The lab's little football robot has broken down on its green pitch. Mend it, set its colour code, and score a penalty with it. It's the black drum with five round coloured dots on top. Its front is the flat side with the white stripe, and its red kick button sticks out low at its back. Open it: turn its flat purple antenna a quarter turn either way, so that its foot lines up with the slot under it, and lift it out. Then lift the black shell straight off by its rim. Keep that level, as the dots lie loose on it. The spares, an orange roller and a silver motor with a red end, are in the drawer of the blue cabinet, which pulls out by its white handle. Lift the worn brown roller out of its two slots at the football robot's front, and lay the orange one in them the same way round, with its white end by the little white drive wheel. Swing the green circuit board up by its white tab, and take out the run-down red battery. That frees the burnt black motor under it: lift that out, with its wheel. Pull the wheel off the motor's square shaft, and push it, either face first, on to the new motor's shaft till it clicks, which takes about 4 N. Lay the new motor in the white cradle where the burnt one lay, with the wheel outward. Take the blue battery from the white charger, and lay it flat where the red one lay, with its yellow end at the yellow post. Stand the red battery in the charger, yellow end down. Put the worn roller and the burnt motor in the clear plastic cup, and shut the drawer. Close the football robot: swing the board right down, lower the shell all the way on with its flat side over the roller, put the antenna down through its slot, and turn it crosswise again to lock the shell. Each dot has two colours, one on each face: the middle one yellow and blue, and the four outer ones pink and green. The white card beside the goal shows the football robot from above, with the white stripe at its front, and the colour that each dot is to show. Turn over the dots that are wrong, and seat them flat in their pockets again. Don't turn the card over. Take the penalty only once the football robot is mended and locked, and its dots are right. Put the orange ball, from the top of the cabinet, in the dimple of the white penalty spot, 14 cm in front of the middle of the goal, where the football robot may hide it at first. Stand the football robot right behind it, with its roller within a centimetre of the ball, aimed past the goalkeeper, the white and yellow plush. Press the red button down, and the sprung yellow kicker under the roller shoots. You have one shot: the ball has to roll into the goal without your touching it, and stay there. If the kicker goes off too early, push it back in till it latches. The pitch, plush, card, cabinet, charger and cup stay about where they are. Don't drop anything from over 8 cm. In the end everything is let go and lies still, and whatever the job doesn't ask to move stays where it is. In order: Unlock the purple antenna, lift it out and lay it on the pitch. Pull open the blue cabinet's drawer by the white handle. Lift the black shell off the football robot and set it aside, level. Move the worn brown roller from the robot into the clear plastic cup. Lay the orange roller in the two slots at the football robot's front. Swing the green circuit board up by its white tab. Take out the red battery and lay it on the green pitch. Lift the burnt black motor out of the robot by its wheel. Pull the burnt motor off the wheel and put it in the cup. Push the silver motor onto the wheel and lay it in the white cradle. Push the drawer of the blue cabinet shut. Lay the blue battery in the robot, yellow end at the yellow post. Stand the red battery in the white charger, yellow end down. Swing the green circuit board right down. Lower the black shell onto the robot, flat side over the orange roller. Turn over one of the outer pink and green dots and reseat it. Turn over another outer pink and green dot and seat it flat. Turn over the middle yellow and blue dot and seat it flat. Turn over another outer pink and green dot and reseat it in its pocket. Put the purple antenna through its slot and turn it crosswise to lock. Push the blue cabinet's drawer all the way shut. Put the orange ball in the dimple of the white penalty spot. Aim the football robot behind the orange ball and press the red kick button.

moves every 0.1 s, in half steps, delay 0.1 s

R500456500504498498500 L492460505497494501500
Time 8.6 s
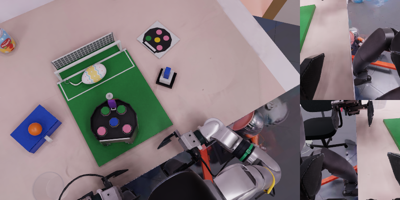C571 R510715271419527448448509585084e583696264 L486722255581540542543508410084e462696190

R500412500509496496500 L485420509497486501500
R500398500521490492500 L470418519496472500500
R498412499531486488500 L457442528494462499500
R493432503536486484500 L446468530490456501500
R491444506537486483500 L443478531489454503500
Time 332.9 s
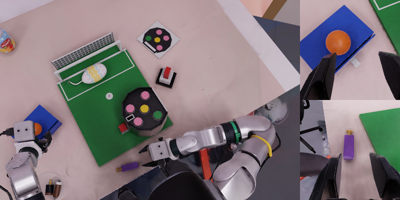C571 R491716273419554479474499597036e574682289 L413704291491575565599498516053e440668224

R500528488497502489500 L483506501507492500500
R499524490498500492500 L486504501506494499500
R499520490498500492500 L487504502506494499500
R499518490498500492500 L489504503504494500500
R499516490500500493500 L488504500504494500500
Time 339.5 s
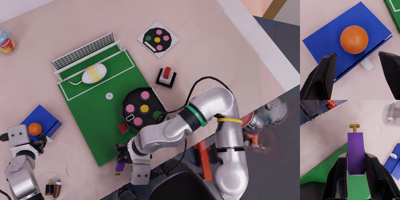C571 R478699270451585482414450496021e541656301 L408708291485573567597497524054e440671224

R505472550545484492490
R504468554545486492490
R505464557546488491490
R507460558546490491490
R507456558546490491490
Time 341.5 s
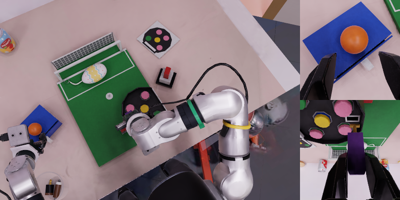C571 R484688302470581551414500450021e540637295 L408708291485573567597497524054e440671224

R494510510503502502490
R492502509
R492496509
R495492509
R495492509
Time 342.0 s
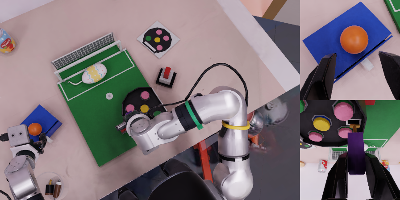C571 R484690302471581551414501450021e539637294 L408708291485573567597497524054e440671224

R495492509
R495492509
R495492509
R497494505
R498496503
hold
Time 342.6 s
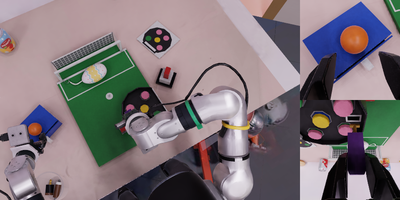C571 R483689303470580552413501450021e539637294 L408708291485573567597497524054e440671224

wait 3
R498504503
R497510505499500502490
R496514510498500503490
R499514506
R501514506
R501516503
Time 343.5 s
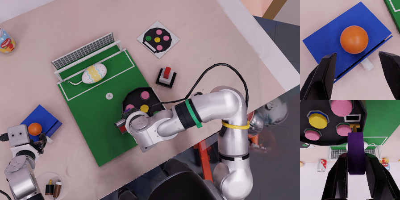C571 R482691304468580552414498450021e539638295 L408708291485573567597497524054e440671224

R502518501
R500514500
R501508498
R501506498
R501504498
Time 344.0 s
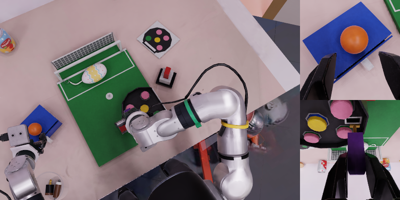C571 R482693305468579552413498450021e539639295 L408708291485573567597497524054e440671224

R501504498
R501506498
R501504498
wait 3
R503502499503500499490
R506502499504502498490
R503502499
hold
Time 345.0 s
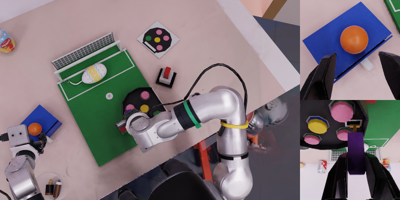C571 R482693304469579552413499450021e539639296 L408708291485573567597497524054e440671224

R500504500
R502510501
R502514501
R501516503
R499514502
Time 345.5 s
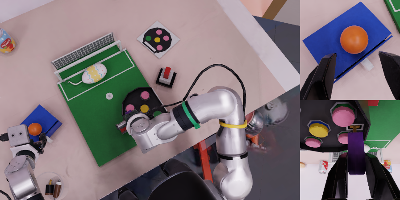C571 R483695304470579553413500451021e538640296 L408708291485573567597497524054e440671224

R500514500
R500514500
R500516500
R500510500
R500504500
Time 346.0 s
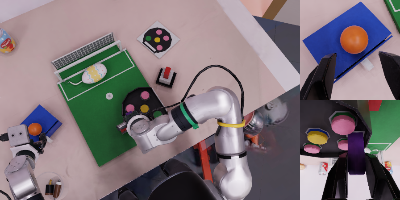C571 R483698305470579553413500451021e537642296 L408708291485573567597497524054e440671224

hold
hold
R500502500500484500490
R500502500500466500490
R503502499500454500490
R501504498501452498490
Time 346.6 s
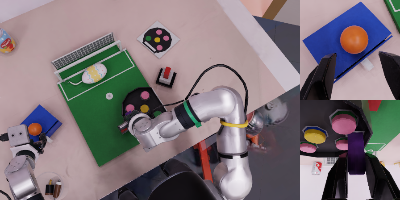C571 R482699305463579549419498442021e540642297 L408708291485573567597497524054e440671224

R501504498502452497490
R501504498500452496490
R503504499499452497490
R504504500499452497490
R504504500502452497490
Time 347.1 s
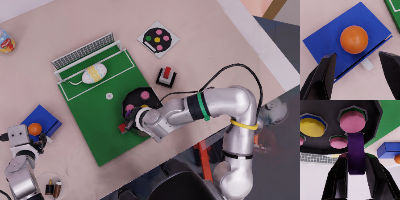C571 R482699304448579533444498417021e547641297 L408708291485573567597497524054e440671224

R504504500502452497490
R504502500502452497490
R504504500500452496490
R503504502500454496490e507514507
R505504503501454498490e505516508
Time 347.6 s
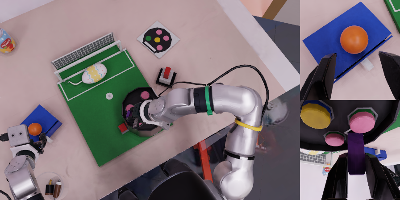C571 R482699304439579512478498402021e550641297 L408708291485573567597497524054e440671224

R504502505501454498490
R505502503502452497490
R502502504502454497490
R502504504501454498490
R501502506503454499490
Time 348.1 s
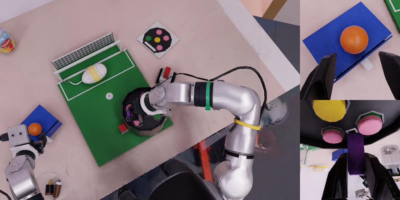C571 R483699303439579489514497401021e550643298 L408708291485573567597497524054e440671224

R501502506503454499490
R502502504503454499490
R502502504501454498490
R501502506501472498490
R500502507503488499490
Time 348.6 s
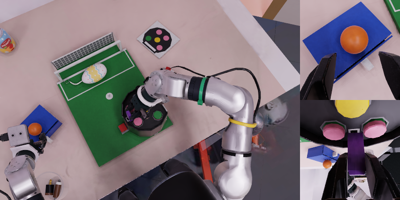C571 R483699303446578469547497412021e547646299 L408708291485573567597497524054e440671224

R502502504
R502502504
R502502504
R501502506
R501502506
R501502503
R501502503500502500514 L523516489492496498500
R501502503500502500514 L548530476484492495500
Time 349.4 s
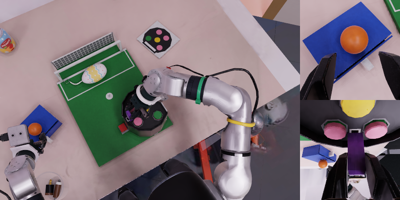C571 R483699303448579468550498414021e546646299 L408708291485573567597497525054e440671224

R501502503500500500512 L545524481487494494500
R495492497 L536530487487494494500
R495490497e491480492 L525544490484490495500
R508472502e500470488 L518554494484492492500
R525458513 L506548501485494493500
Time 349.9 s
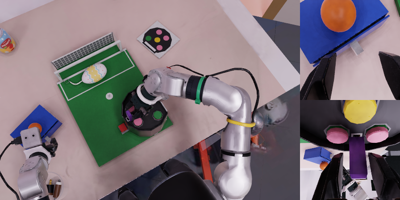C571 R484699304448580469550499413033e546646299 L415715287484580557595497531054e441674222

R546464533494504501500 L489532503490496496500
R557474545495504504500 L486520503494498499500
R548484541 L489510503
R552496541499500502500e518498497 L495508504
R558504543499500502500e514502499 L497504501
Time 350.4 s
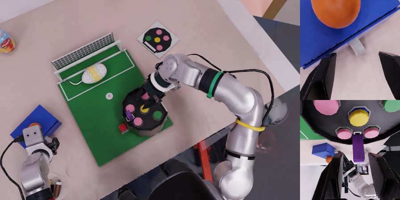C571 R493692311445577468548497412033e552643298 L414720288485583553594496534054e441675226

R564504549
R567506544 L506488499503502502500
R570508539 L509476494505504503500
R572508535503498499500 L514466492508504502500
R572508532505496496500 L504462498511506502500
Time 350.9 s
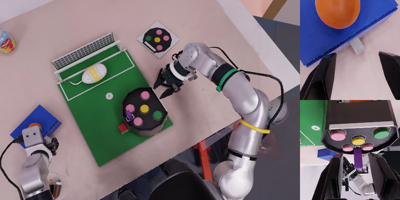C571 R507693320444576467547497412033e556645298 L414718287484582555595497532054e441674225

R568508528506496494500 L494462506512508503500
R562508524504498493500 L486466508512506503500
R551508520503498495500 L485470509511506505500
R532506513 L489482503508502502500
R515502507 L483484504505502503500
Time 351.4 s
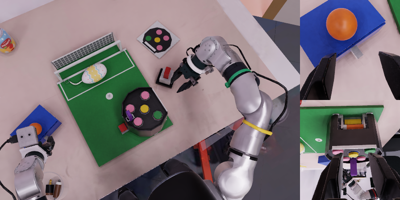C571 R519695325447578468549497413033e559649298 L413711288485577562596497528054e440672222

R505500503 L482486506506502501500
L478488505
Re493492500 L483492504503502502500
Re493492500 L485492505
L490496505503504499500
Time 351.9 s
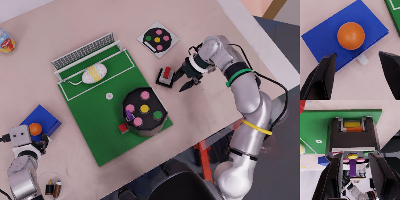C571 R521695326448579467550497413033e559649298 L409707290484574565596497527054e440670223

L487494506504502500500
L488496504
L492498505
hold
L502504501
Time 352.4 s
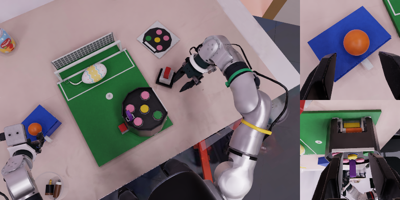C571 R521696326448579467549497413033e559648298 L407706291485572567597497526054e440669224

hold
hold
hold
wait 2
L498514511
L496524521
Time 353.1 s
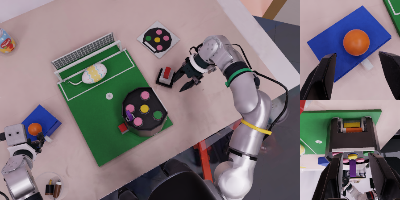C571 R521695326448579467550497413033e559648298 L407706291485573567597497525054e440670225

L493524519
L489520514499500502500
L490516513
L492516514
L490514508
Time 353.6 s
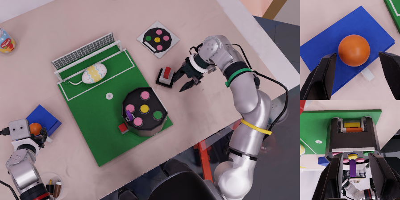C571 R521695326448579467550497413033e559648298 L407711296486573567597496524054e442672230

L492512509
L494510510
L494510510
L493512507
L493508503
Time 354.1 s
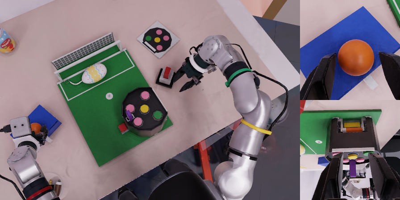C571 R521695326448579467550497413033e559648298 L406713298486573567597496524054e443672234

L496504500
hold
hold
L500498500499500502460
L500498500501500503460
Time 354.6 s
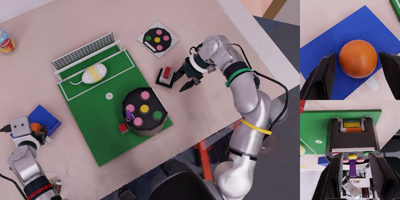C571 R521695326448579467550497413033e559648298 L405714298486573567597496525048e443673235

L500498500500502500460
L498500499500500500460
L495502497500498500460
hold
hold
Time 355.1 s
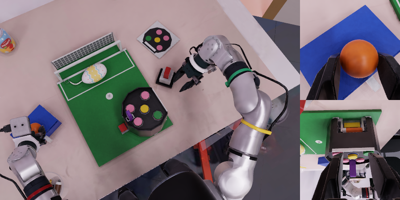C571 R521695326448579467550497413033e559648298 L405714298486573567597497524041e443672235

hold
hold
L500478500
L502456501
L529456513503508499490
L559468527506516499490
